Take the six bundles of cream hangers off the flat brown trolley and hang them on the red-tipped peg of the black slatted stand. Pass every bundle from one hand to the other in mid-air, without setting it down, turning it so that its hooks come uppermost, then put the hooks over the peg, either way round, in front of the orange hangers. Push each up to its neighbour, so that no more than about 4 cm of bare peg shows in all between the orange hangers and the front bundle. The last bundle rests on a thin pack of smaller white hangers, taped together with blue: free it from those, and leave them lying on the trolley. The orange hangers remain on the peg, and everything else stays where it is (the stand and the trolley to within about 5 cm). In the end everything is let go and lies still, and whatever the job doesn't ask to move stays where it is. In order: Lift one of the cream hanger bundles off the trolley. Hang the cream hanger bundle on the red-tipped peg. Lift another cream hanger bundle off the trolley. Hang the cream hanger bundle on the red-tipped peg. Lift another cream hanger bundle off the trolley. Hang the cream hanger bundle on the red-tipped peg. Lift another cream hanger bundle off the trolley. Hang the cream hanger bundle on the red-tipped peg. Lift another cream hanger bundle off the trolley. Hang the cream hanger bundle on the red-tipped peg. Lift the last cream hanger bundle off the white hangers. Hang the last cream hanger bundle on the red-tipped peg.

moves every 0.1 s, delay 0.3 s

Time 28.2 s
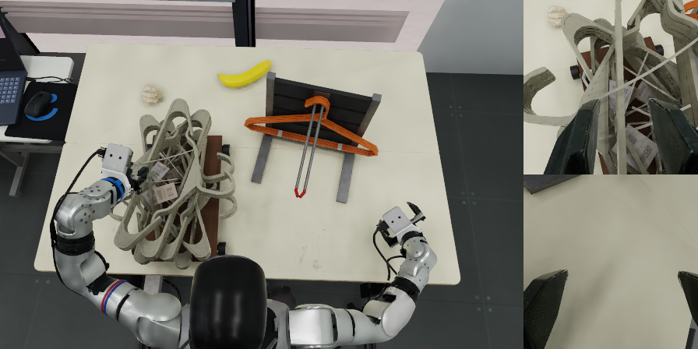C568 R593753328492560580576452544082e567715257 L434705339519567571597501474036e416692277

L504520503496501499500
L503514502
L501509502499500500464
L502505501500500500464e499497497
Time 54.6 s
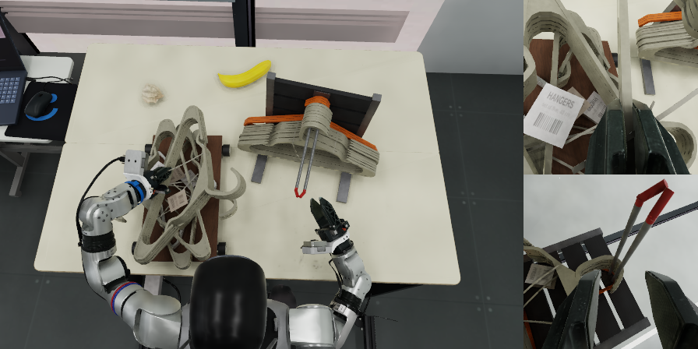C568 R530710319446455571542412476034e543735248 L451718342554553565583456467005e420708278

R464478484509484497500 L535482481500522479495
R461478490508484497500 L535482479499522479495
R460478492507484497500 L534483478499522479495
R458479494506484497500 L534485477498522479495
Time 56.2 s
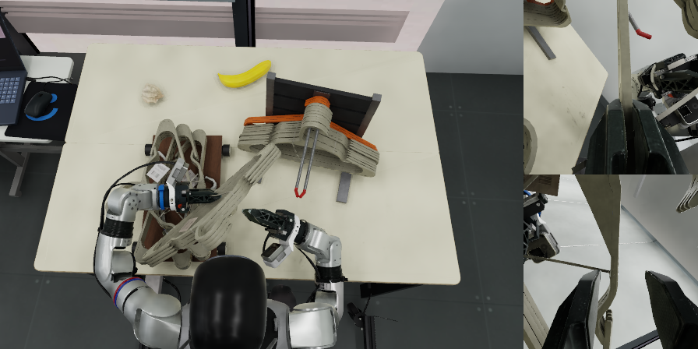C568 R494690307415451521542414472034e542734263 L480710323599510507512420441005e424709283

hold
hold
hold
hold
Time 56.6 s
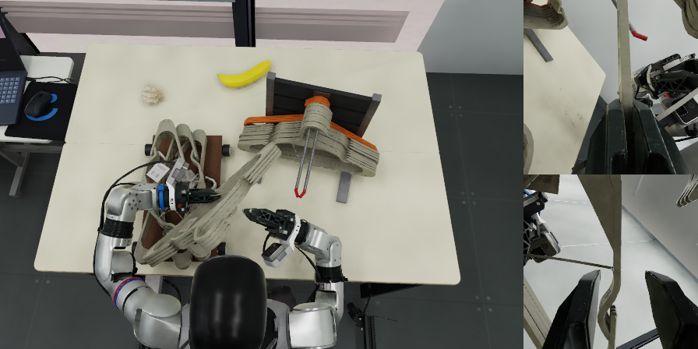C568 R494690308416451521543414473034e542734263 L480709323599509507511420441005e424709283

hold
R493497501
R486494503
R479490504
R476489505
R480491505
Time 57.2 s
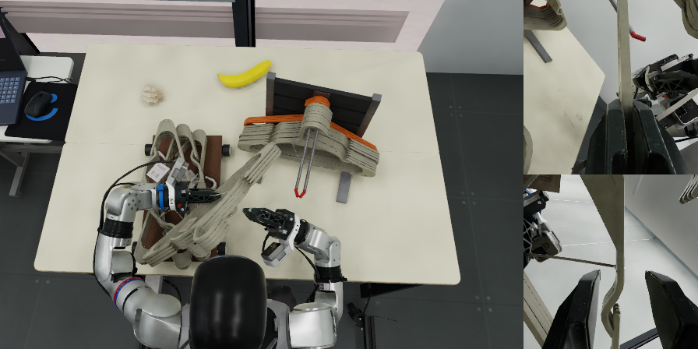C568 R492688309416450521545415474034e540734265 L480709323599509507511420440005e424709283

R484493504
R491497502501501498466
R495499500501501498466
R497500499502501498480
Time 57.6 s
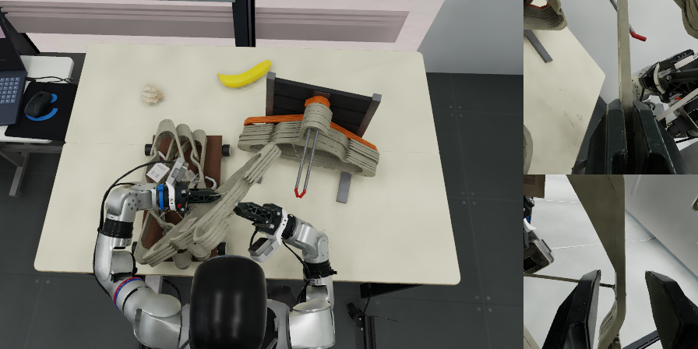C568 R486685310416450522544414474027e537734268 L480709323599509507511420441005e424709282

R498500499502501499495
R498500499502500499495
R498500499501500499495
L501500500500500500531
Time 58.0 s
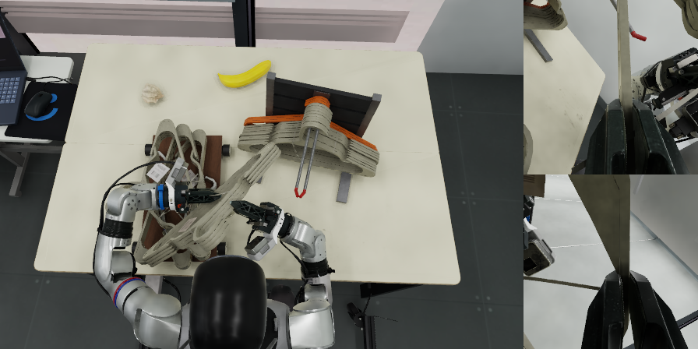C568 R485685311416451522543414473005e536734268 L480709323599509507511420441005e424709282

L501500500500500500531
L501501501500500500523
R501496499 L500502501500500500505
R501497499 L500502501
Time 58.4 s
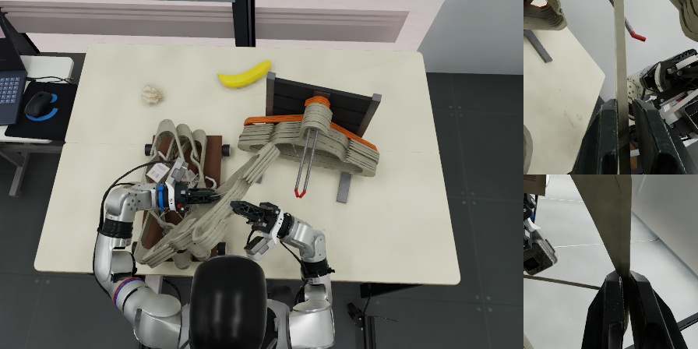C568 R484686311415453522541413473005e536734268 L480709323599508507511420440032e424709282

R501498500 L499503501
L500502500
L488496505
L475490510
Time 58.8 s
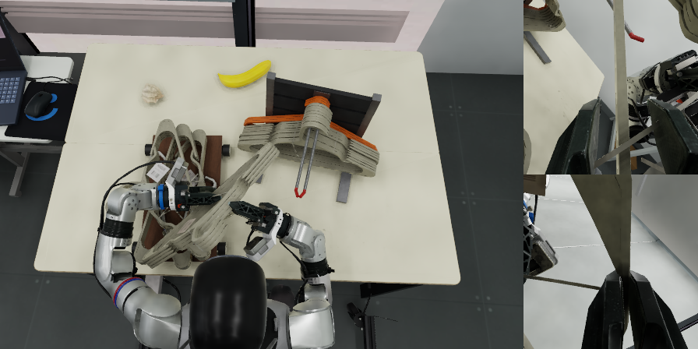C568 R485685310415452522542413473005e536734268 L480709323599508507511420440034e424708283

R518492501501503503495 L469490514501495505500
R536484501501506506495 L470494515501490509500
R554474499501509509495 L477500516503485513500
R563469498501510511495 L482503519505482515500
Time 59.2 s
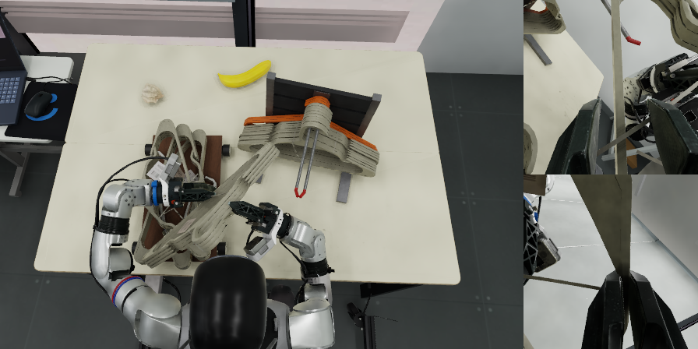C568 R486685311416451522542414472005e538734268 L474706326599509508512421439034e423705283

R566468493501512511495 L486507521506481515500
R566469488500512511495 L487510523506481516500
R558478480498513508495 L487513526505479517500e497501496
R550485474497513506495 L489515526505479517500e499504497
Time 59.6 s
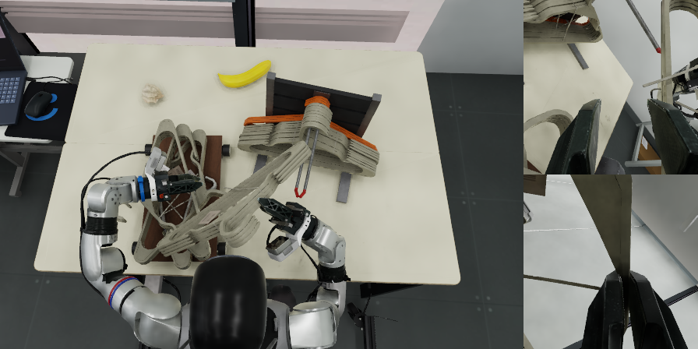C568 R505676310424443531547419465005e545733263 L467707332593525528537429441034e421702282

R536497473493514501495 L489516526505478516500
R526505474491514498495 L490517526505478516500
R516515483488515494495 L490514524505478516500
R512522490487515493495 L489513523505477516500
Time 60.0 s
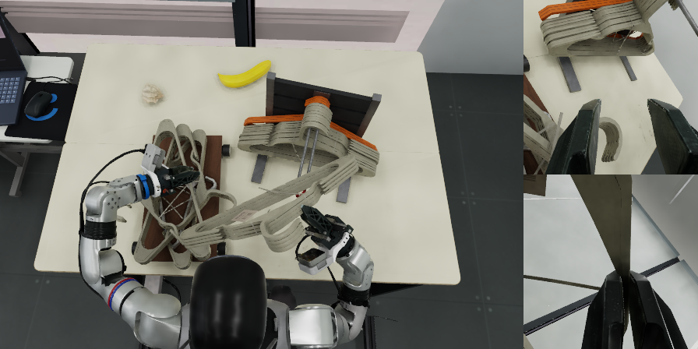C568 R523671303435439545548421462005e551731251 L464714341575541551565443450034e421704281

R511531502485517491495 L488512519504477516500
R512538509484518491495 L488511517504477515500
R512545516483519488495 L488509513503476515500
R512550518482519488495 L489510510502476515500e518519507
